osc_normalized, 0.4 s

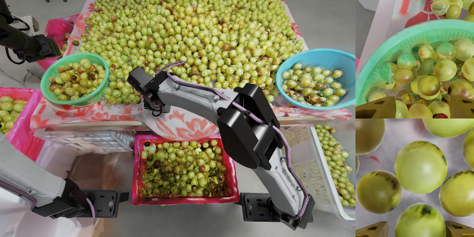R 367 98 394, 35 13 -93, -9 -98 -17, 38. L 489 487 552, 52 19 -84, 35 -94 1, 39. Camera 55 -1 940, 42 2 -91, 2 -100 -2

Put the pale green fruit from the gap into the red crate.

[-0.012, -0.004, 0.034, -0.001, 0.000, -0.001, 0.42, 0.000, 0.000, 0.000, 0.000, 0.000, 0.000, 0.18]
